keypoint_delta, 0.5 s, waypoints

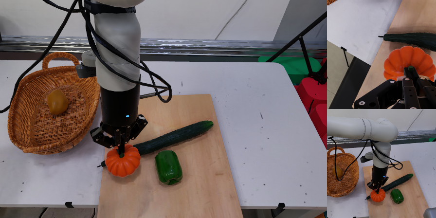R -102 494 295, -11 99 -11, 86 16 49, 6. Camera 627, 1 76 65, 100 -1 0

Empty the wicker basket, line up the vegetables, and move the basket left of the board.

R511522485503500500493499494
